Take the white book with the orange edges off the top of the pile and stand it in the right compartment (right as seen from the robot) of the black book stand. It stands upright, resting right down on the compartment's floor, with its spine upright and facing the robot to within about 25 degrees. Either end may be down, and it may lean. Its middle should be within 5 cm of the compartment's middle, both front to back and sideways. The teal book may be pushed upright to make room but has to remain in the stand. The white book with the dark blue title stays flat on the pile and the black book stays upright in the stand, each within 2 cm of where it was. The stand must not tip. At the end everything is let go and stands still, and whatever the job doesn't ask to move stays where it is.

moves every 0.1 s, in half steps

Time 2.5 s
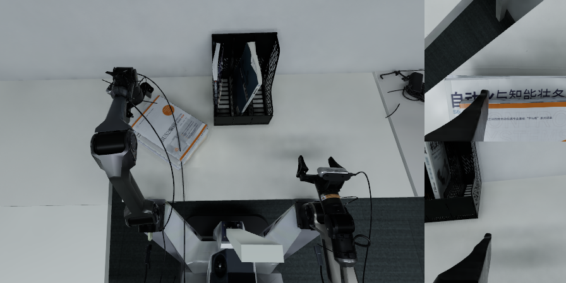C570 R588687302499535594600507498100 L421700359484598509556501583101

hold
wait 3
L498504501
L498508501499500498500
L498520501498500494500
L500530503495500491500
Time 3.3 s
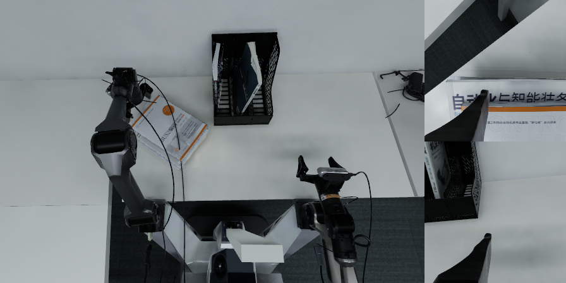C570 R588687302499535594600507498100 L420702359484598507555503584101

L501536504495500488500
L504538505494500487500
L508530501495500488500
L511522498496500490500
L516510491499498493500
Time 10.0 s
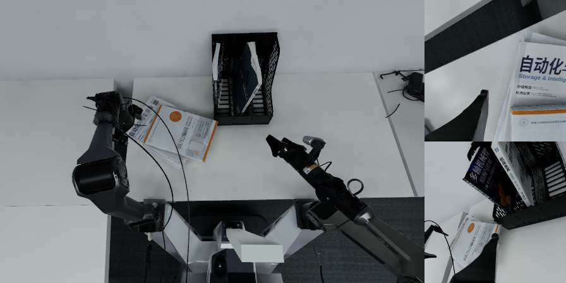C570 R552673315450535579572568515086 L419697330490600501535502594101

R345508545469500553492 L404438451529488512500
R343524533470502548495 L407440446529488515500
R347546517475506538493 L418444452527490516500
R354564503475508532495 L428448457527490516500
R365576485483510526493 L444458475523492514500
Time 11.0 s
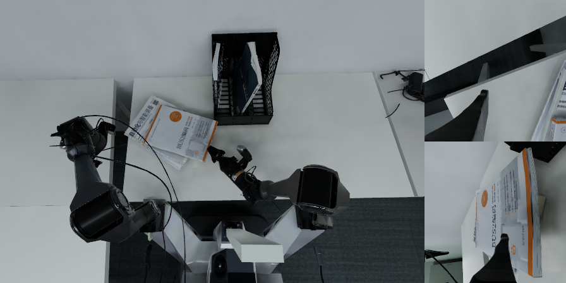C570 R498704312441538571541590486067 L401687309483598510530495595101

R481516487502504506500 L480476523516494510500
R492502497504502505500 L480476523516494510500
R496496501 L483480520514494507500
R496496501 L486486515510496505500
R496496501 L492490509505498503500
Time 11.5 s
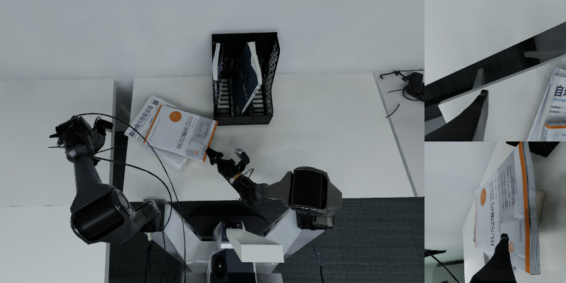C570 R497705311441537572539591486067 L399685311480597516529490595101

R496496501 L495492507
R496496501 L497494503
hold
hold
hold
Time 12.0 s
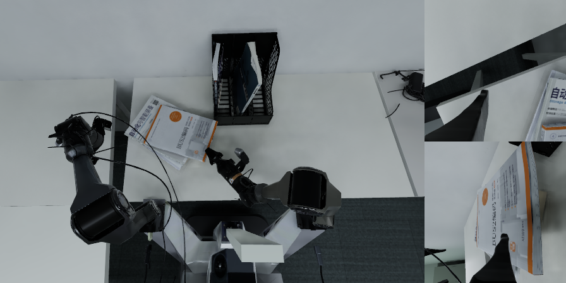C570 R497705311441535572538591486067 L398684312479596517528489595101

hold
R496502501
R491502505
R478506511501502502500
R468508518503504500500
R457512524504506502500
R453512531504506502500
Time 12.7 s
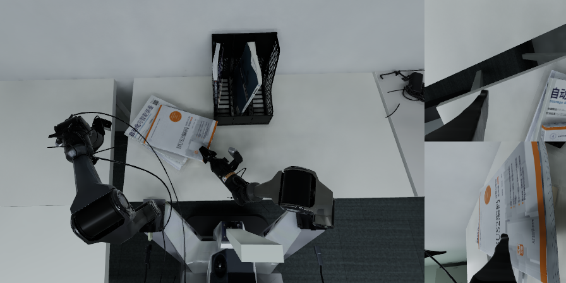C570 R490706313441533574536592487067 L398684312479596517528489595101

R453514531504506502500
R453512531504506502500
R466504527501506502495
R476498524501504502495
R490484516500502500490
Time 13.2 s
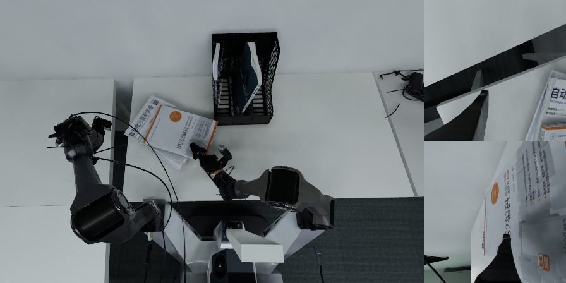C570 R481707318442529576533594490061 L398684312479596517528489595101

R501476510499502498492
R505468506499502498483
R505454503500502503487
R504444502502500509477
R504438502506500513482
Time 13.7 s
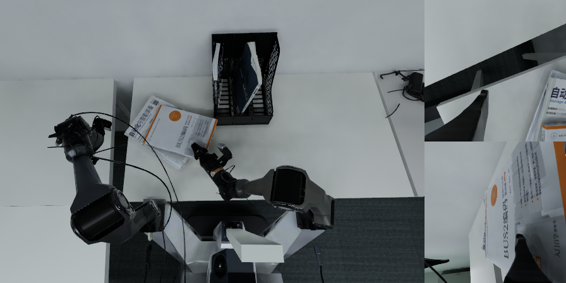C570 R482704318444532576534593487032 L398684312479596517528489595101

R503440500509500516475
R503440500509500516483
R504450499509500513483
R506476495504498505488
R506484498504498502484
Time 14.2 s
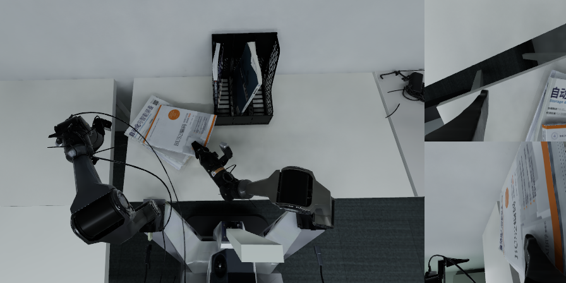C570 R481697318442524578525596489017 L399684312479596517528489595101

R506484498504498502484
R504484499504498502484
R504484499
R504484499
R504484499
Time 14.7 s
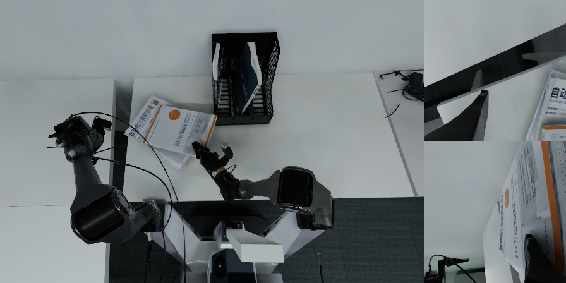C570 R482697318442524578525596489017 L399684312479596517528489595101

R503484500
R500486500
R498488501
R497488503
R497490503
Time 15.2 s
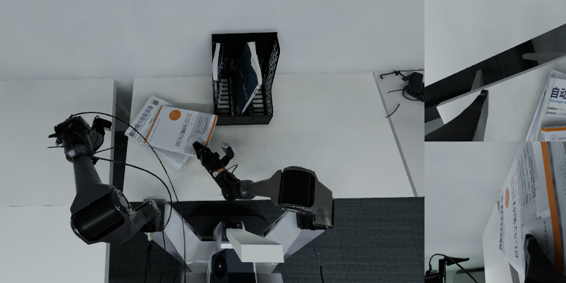C570 R483696317442524578526596489017 L399684312479596517528489595101

R497490503
R496490501
R497492500
R497494500
R498494501
R498494501
R498496501
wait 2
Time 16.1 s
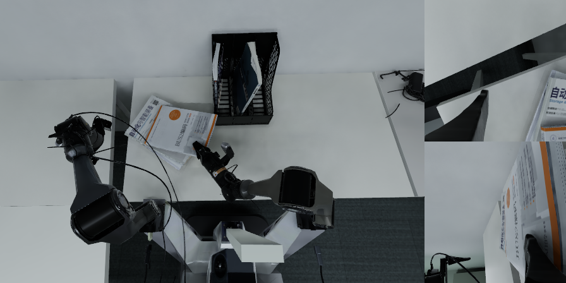C570 R482696317441523578525596490016 L399684312479596517528489595101

R498490501
R498484501
R500466500501500504490
R500452500
R513436497496492501490
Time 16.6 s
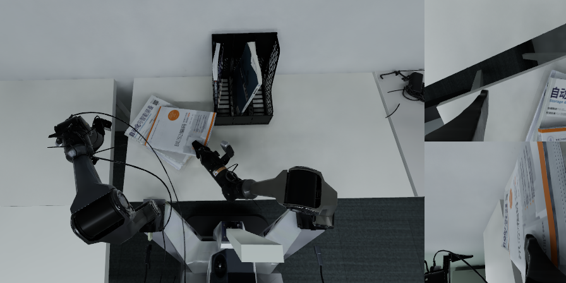C570 R482692317440524576528596491016 L399684312479596517528489595101

R526418493494486500490
R550410488493474492490
R568402486495466486490
R585404484500462479490
R595408481506460473490
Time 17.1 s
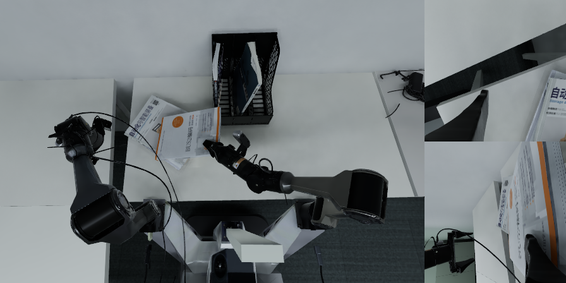C570 R495678312429539559544590494016 L399684312479596517528489595101

R605412480515462468490
R610416483521464466490
R616416487528470462490
R620418491530476461490
R624418496531486457490
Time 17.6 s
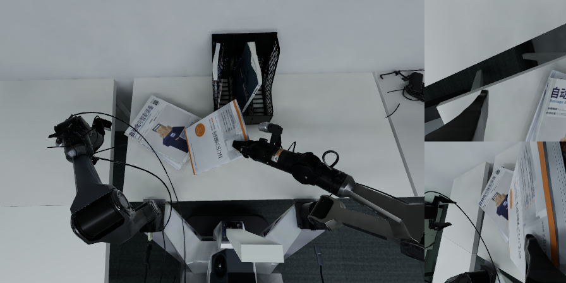C570 R520665308429554546568570522016 L399684312479596517528489595101

R623414501533492455490
R624410506530498455490
R626412507530500452490
R627418514522506449490
R626426520518512447490
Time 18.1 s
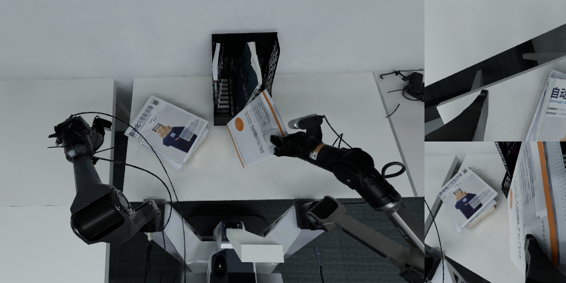C570 R547652309453569555588532536016 L399684312479596517528489595101

R612430543516516451490
R596434562516518457490
R561440582518514471490
R533448593518510481490
R507458578516506494490
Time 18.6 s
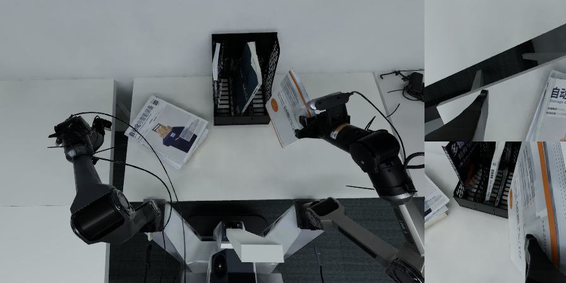C570 R565643321479573565595501531016 L399684312479596517528489595101

R494462563515504502490
R489468542514502507490
R488470526511502509490
R489474518508502509490
R492476515506502510490
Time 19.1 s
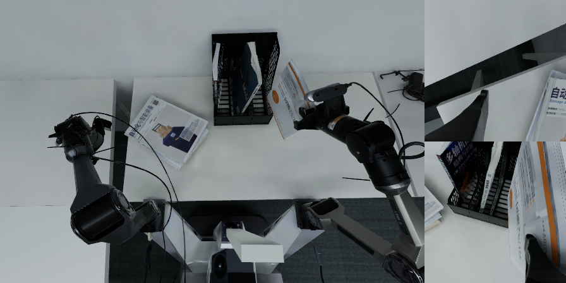C570 R565642326480571567595498531016 L399684312479596517528489595101

R492476515506502510490
R491474514506502510490
R488478511506502510490
R490484506504502507490
R494494502
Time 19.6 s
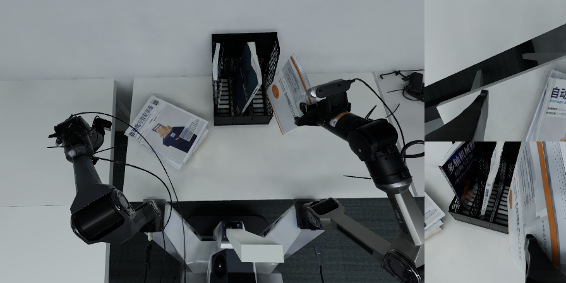C570 R564639328479568570595499530016 L399684312479596517528489595101

hold
hold
hold
R495500507498502501490
R492500518498504501490
R485498540498510501490
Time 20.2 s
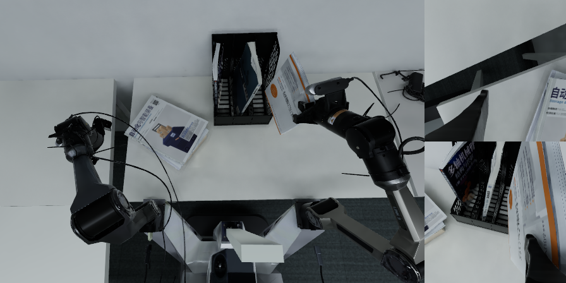C570 R563639330479569569596502528016 L399684312479596517528489595101

R479494561500516500490
R472492580502520499490
R468488594504522499490
R468490597504520499490
R471492594503520497490
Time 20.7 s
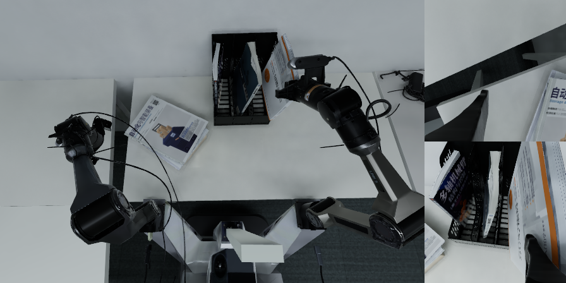C570 R556639345486570570599504516016 L399684312479596517528489595101

R478504588500518494490
R485514580498516494490
R494532566493512492490
R500546555491510492490
R508558546488508492490
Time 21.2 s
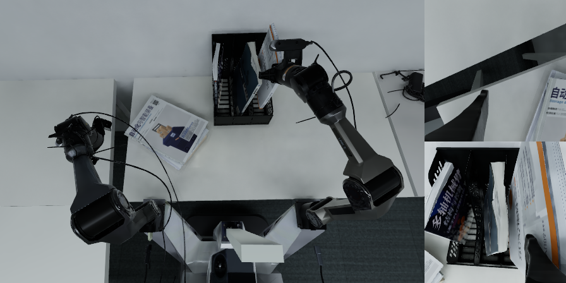C570 R548646363492573568600503508016 L399684312479596517528489595101

R514564543488508492490
R519564540489506496490
R517562535489504499490
R521558527489504502490
R524558521489502502490
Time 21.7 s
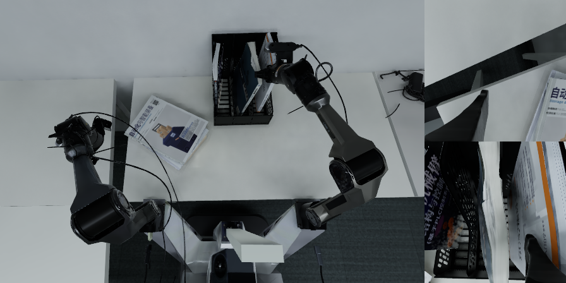C570 R549661372494579561600505504016 L399684312479596517528489595101

R527552513489500502490
R529550509490500504490
R528540502491500502490
R526530499494500502490
R523518496496498501490
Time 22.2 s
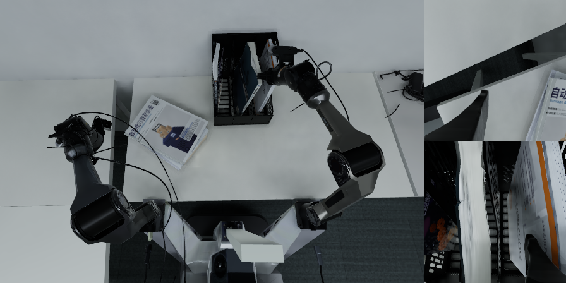C570 R552670375490581557599510503016 L399684312479596517528489595101

R520516493
R516514488
R515512487493500498490
R514510485493500498490
R514510485492500497490
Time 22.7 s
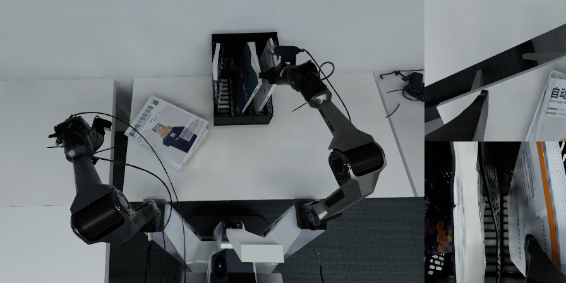C570 R553670376489581558599511504016 L399684312479596517528489595101

R512510484493500495490
R512510484493500495490
R511510485493500495490
R511510485495500497490
R509510486493502498490
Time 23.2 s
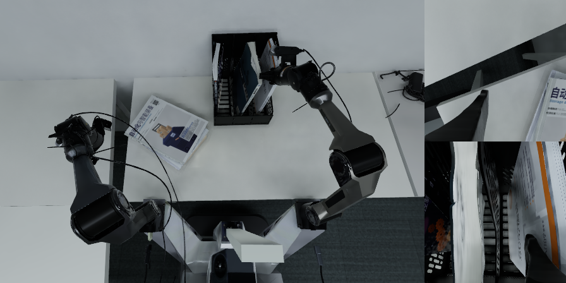C570 R553670375489581558599511505016 L399684312479596517528489595101

R509508489493502498490
R506508492
R505508493
R503508495
R505508496
